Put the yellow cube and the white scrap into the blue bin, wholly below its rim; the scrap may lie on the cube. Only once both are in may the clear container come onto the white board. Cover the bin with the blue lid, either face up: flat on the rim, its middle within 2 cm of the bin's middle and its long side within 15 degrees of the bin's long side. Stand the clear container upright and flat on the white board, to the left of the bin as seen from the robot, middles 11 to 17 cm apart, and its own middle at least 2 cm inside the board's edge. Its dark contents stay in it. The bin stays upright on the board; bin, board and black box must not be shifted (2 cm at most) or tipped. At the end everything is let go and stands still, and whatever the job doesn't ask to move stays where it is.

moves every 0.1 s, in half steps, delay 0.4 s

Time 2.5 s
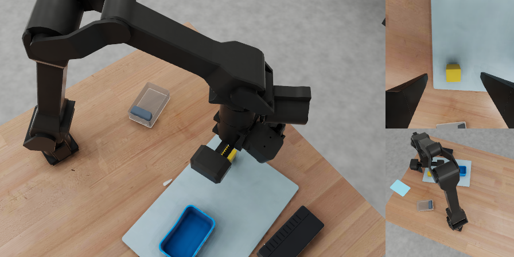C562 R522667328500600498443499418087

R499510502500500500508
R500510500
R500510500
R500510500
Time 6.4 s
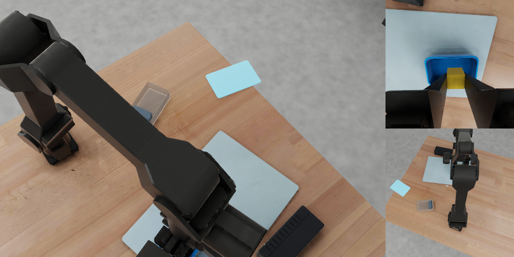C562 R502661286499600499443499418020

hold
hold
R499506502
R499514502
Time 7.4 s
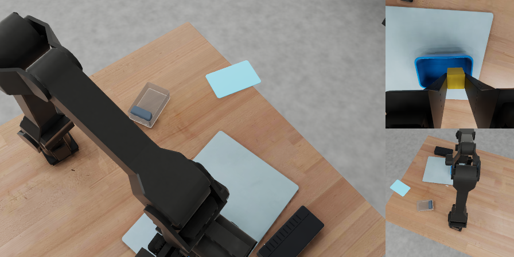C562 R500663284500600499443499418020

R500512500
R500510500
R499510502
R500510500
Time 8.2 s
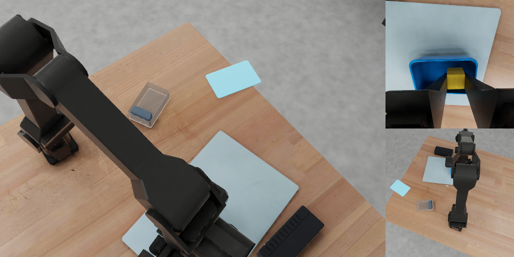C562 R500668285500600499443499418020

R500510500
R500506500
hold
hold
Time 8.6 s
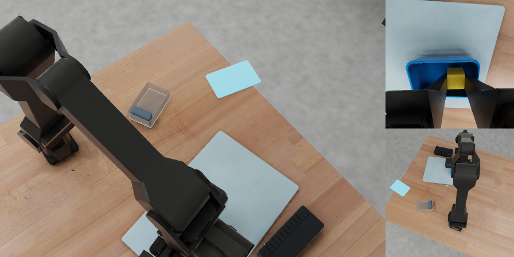C562 R500669285500600499443499418020

hold
hold
R499500502500500500514
R500500500500500500511
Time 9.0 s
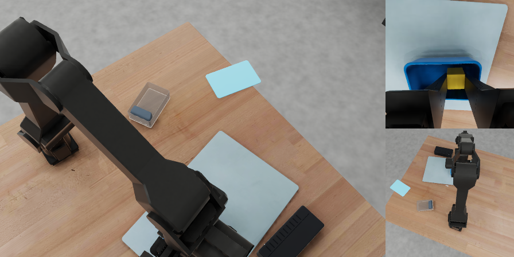C562 R500670285500600499443499418020

R502500501500500500507
hold
hold
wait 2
R499490502
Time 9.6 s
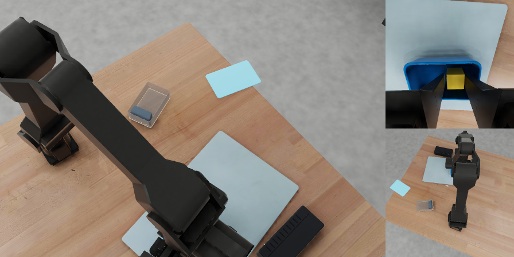C562 R500670285499600498443498418030

R499476502
R501468498
R501468498
R501480498
R500480500
R499476502
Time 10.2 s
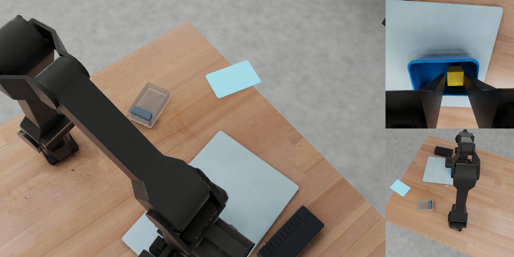C562 R500668285499600499443498418030

R500468500
R500468500
R501478498
R500492500
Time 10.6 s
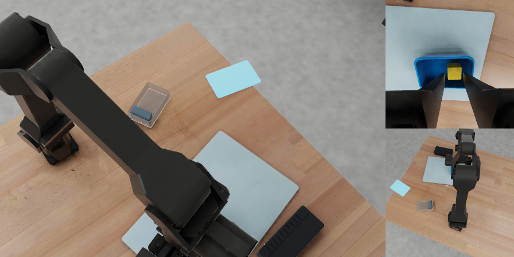C562 R500663285500600498443498418030

hold
hold
hold
hold
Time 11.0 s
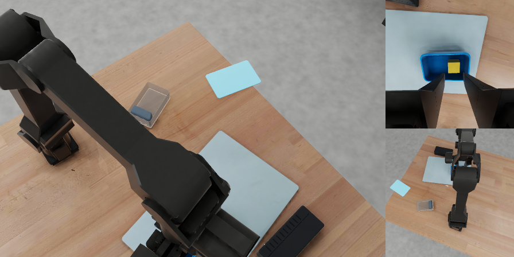C562 R500658285499600499443498418030

R501500516
R498506553500504500500
R490514597500506500500
R475522624502510501500
R463526622503510500500
R459528602503508500500
R471520563500506500500
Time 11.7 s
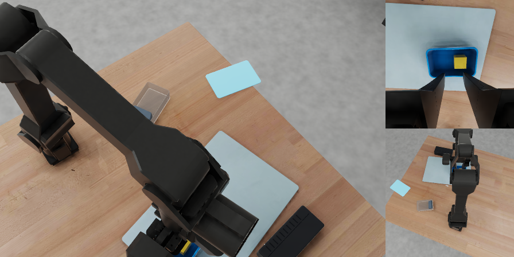C562 R500659292500600498442498419030

R487508528
R498502506
hold
hold
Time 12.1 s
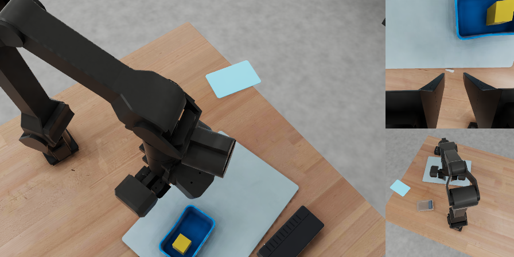C562 R493663313499600499437499423030

hold
R500506500
R500512500500502500500
R500516500
R500514500500504500500
R500514500
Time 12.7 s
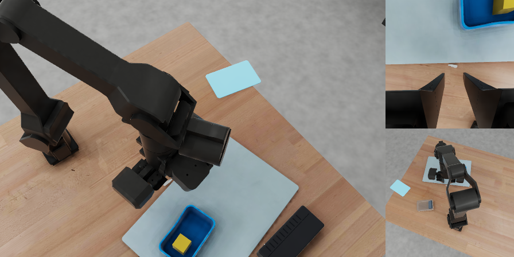C562 R492664315499600499436499423030

R500512500
R500510500
R500510500500502500500
R497510500
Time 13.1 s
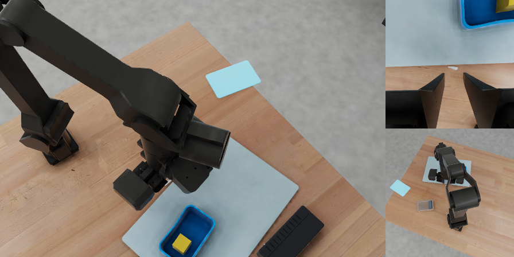C562 R492667315500600498435499424030

R499510502
R500510500502502501500
R501510498
R499510502500502500500
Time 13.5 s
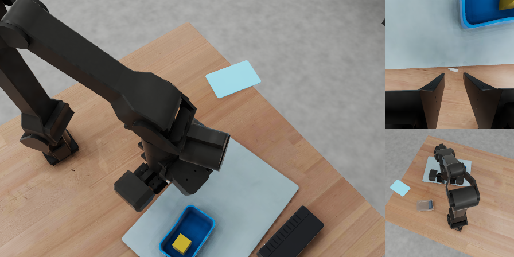C562 R492669315500600498434499425030

R499510502
R500510500500504500500
R500510500
R500506500
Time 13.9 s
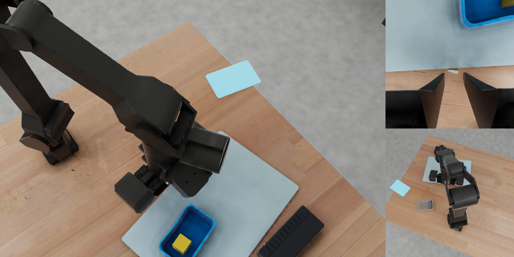C562 R492670315499600499433499425030

hold
hold
hold
hold
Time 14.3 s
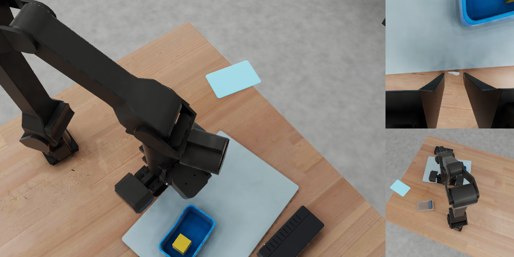C562 R492672315500600498432499426030

R500504500
R499506502
R500510500
R500510500
R502508501
R499506502500500500485
R499502502500500500485
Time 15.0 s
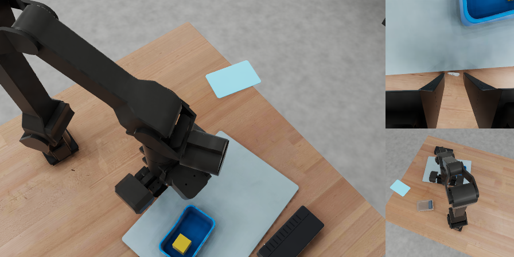C562 R492673315499600499432499427030

R500502500500500500491
R502498501
hold
hold
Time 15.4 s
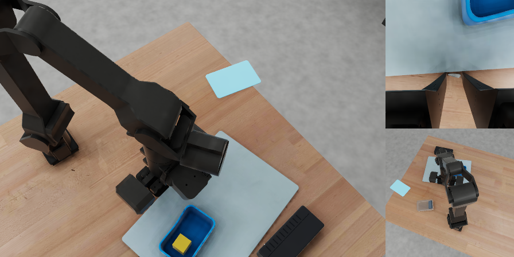C562 R492674316500600498432499426024

R500500500500500500507
hold
hold
hold
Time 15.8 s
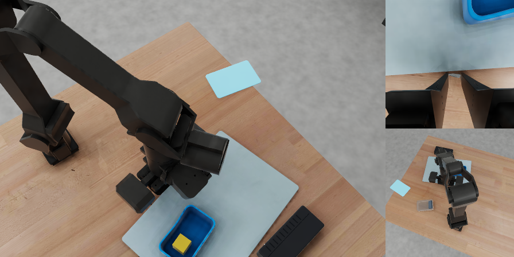C562 R492674316499600499432499426018

R501484498
R501452498
R500426497
R496436499
R497470500
R497494500
hold
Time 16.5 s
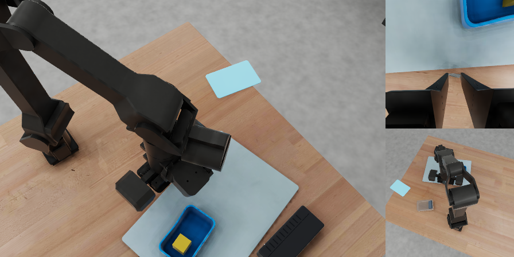C562 R493668316500600498432499426018

hold
hold
hold
R511498488
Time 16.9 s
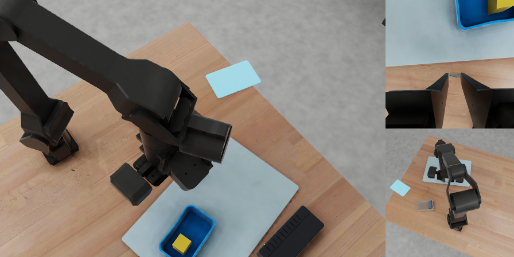C562 R492662316499600499432499427018

R534492455500492500500
R555490416498484499500
R563492392498480499500
R553500392499482502500
R533502422499488502500
R511504466
R502502494
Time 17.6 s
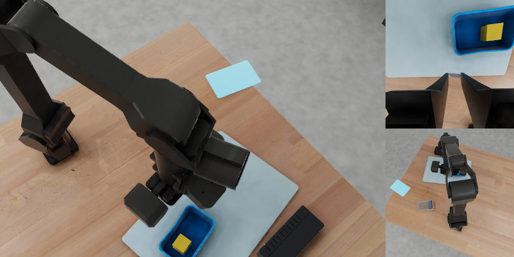C562 R500661305500600498437499422018

hold
hold
hold
hold
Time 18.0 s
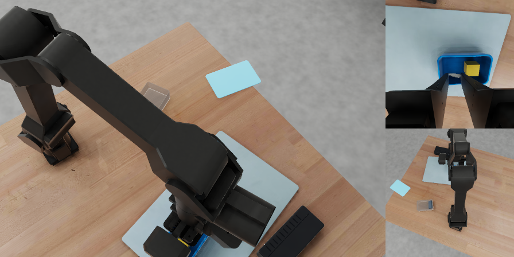C562 R505661292499600498443498418018

hold
R500508500
R500514500
R498516499
R500514500
R503512500
R500512500
R500510500
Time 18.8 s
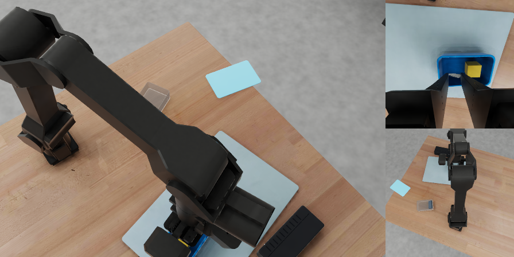C562 R505663292499600499443498418018

R500508500
R500508500
R500508500
R500510500
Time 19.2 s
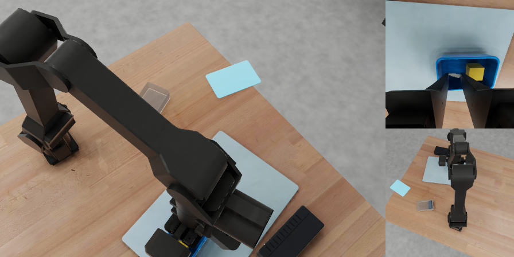C562 R505665292499600499443498418018

R500508500
R500510500
R500508500
R500510500
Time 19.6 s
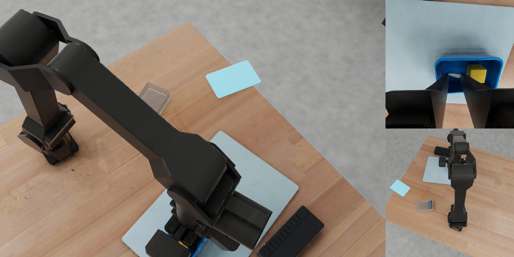C562 R505667292499600499443498418018

R500510500
R500508500
hold
hold
